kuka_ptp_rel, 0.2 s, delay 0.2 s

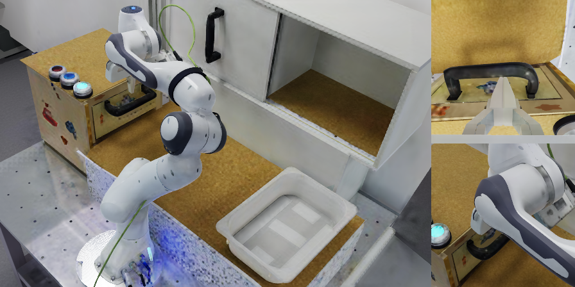R joints 114 -47 -47 -124 -31 93 37, 282 315 241, 1 12 -99, -100 7 0, 0. Camera -639 -867 1262, 59 48 -65, 67 -74 6

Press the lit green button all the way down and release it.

PTP_REL {A1 2.03, A2 2.44, A3 1.03, A4 2.54, A5 1.71, A6 -0.56, A7 1.97}
GRIP(0.1)
